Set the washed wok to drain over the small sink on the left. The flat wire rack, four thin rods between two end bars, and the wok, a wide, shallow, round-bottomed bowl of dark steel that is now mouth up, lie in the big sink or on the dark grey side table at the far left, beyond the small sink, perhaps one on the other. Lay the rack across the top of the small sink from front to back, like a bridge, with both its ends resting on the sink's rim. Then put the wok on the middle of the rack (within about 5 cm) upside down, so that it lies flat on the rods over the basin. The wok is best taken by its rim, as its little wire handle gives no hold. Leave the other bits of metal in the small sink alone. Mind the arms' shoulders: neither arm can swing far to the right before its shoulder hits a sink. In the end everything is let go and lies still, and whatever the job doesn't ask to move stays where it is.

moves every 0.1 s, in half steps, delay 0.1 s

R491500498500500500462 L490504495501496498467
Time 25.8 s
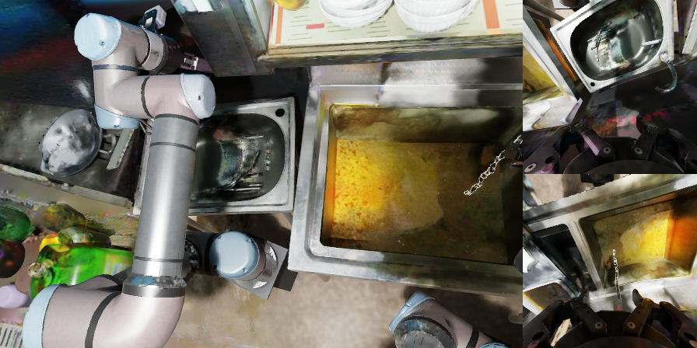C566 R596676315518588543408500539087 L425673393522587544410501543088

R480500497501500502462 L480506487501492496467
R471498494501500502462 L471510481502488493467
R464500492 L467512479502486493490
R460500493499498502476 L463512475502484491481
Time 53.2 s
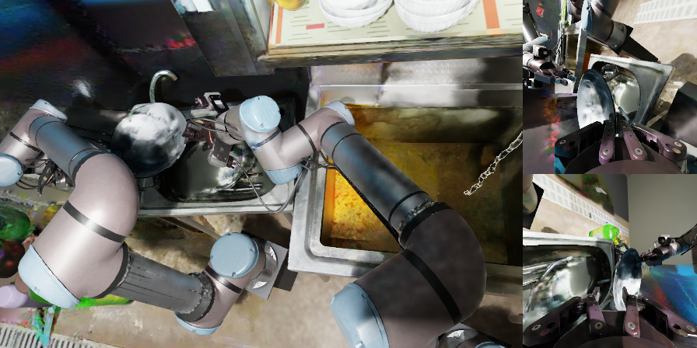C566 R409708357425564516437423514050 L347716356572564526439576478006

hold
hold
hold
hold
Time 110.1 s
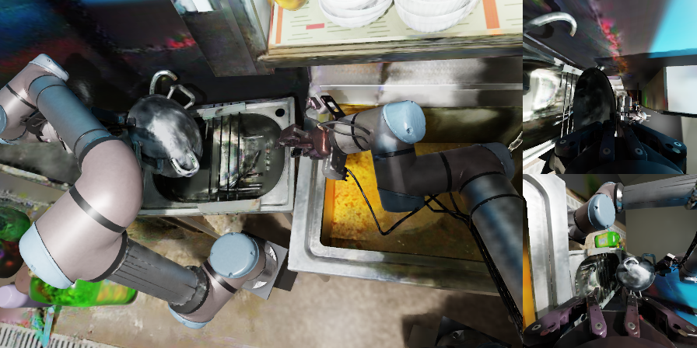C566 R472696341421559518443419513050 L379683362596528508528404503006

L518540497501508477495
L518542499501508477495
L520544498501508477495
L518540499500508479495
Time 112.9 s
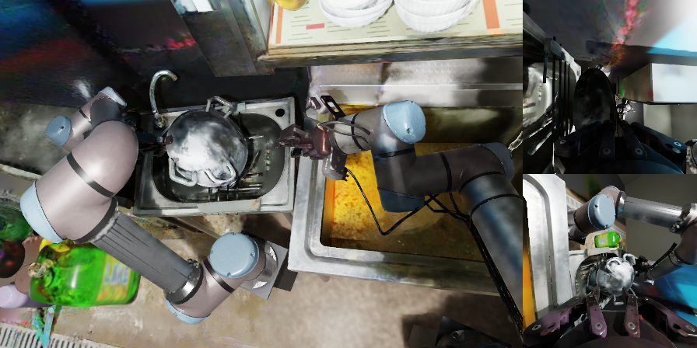C566 R472696341421559518443419513050 L392710361599487501487401500006

L504510499
L504510499
L504508499499500496495
L504508499
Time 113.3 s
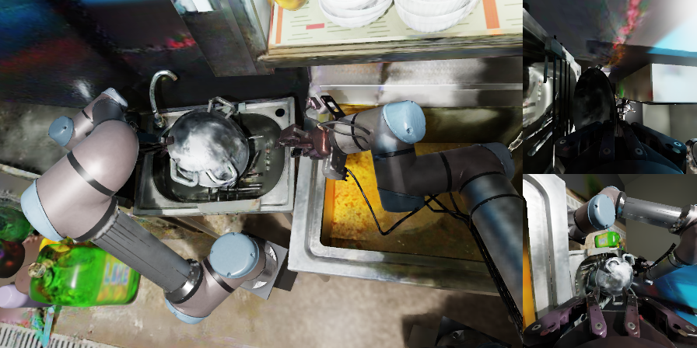C566 R472696341421559518443419513050 L392711361599486500486401500006

L504508499
L504508499501500496495
L504508499
L504508499
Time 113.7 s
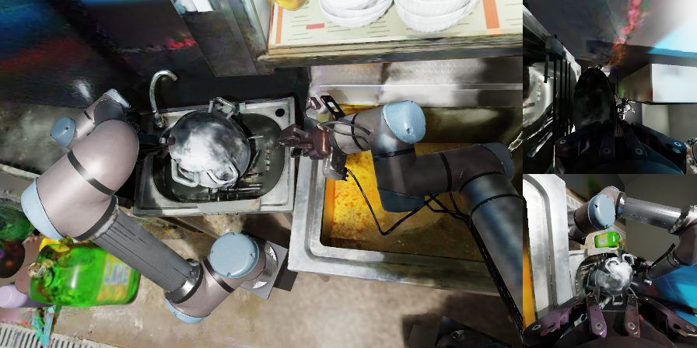C566 R472696341421559518443419513050 L393711361599485500485401500006

L504508499499500496495
L504508499
L502506499
L502504499
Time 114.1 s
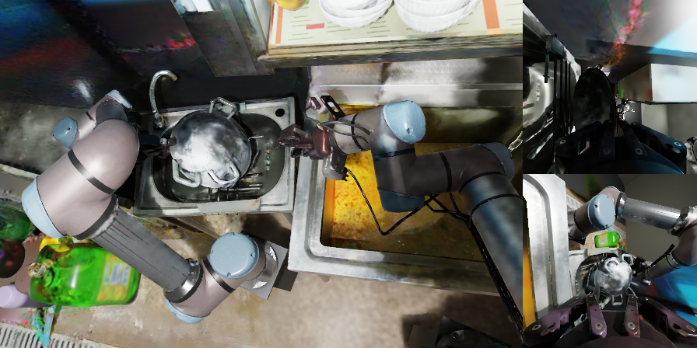C566 R472696341421559518443419513050 L393712361599483500483401500006

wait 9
L498512501501502498495
L496522501501502496495
L492534502500502494495
L490540503502502491495
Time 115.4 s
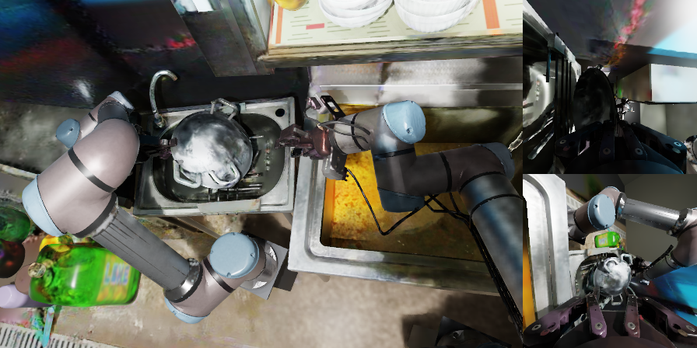C566 R472696341421559518443419513050 L393714361598482500482402500006

L490544503502502491495
L492538502502500491495
L490540503501500498495
L488540502501500504495
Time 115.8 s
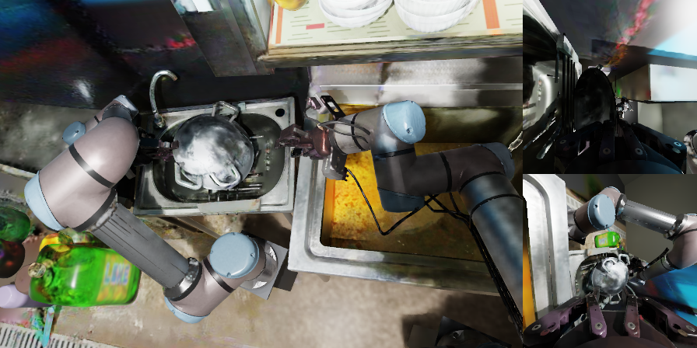C566 R472696341421559518443419513050 L392719361598478499478402500006

L486544502501500510495
L486540502501500510495
L490544503501500516495
L494546502500500521495
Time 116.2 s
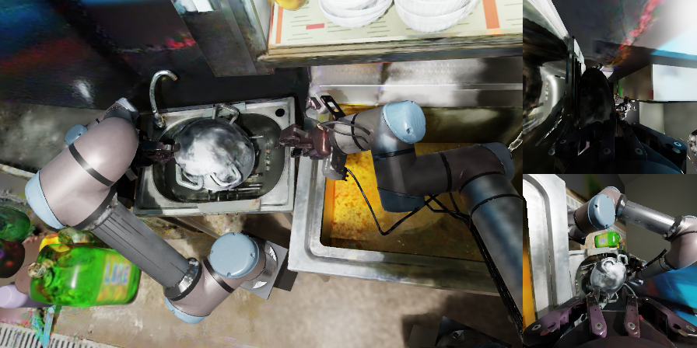C566 R472696341421559518443419513050 L391723361598480499480402500006

L497550503501500525494
L501544502501498523493
L501542504501498525493
L501540504502498527492
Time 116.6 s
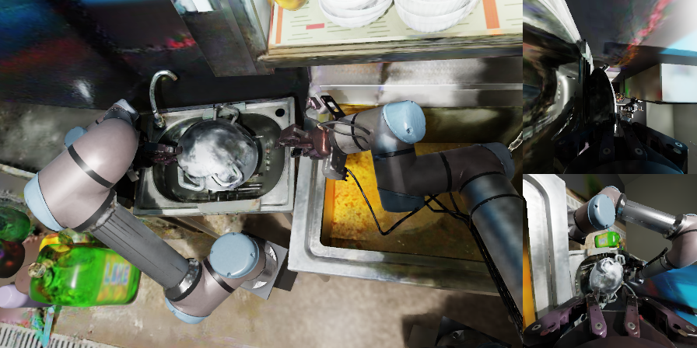C566 R472696341421559518443419513050 L391729361599488499488401501009

L501538504502500527491
L501536504502500527490
L501534504501500525490
L501528504502500520490
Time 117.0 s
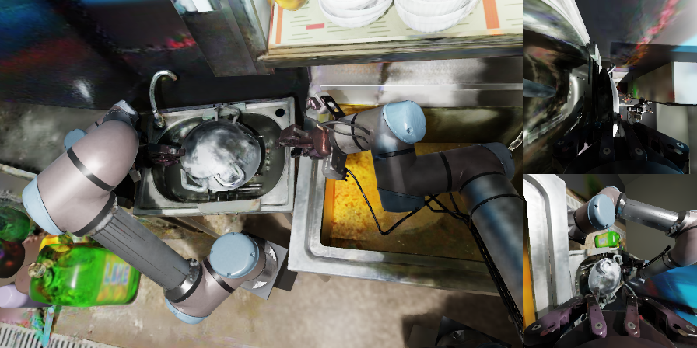C566 R472696341421559518443419513050 L391734361600499499499400501012

L501526504502498520490
L501524504502498520490
L501524502502498520490
L501522502502500520490
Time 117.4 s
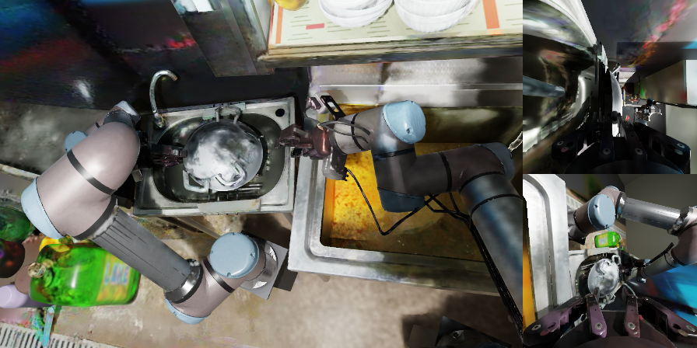C566 R472696341421559518443419513050 L392737361600507499507400501014

L499520502501500518490
L499518502501500516490
L499516502501500516490
L499514502502500514490
